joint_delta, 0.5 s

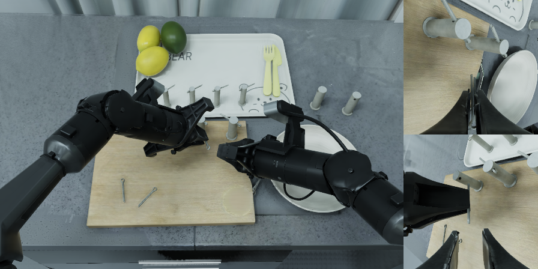R joints 28 82 -54 68 29 -28, 312 -25 132, 45 73 -52, 26 -66 -70, 19. L joints -25 95 -78 -36 48 -30, 352 27 115, 28 -60 -75, 27 -70 66, 3. Camera 5 11 705, 51 2 -86, 3 -100 -1

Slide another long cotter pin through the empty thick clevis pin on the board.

R508499499513483489499 L494487500468475502497
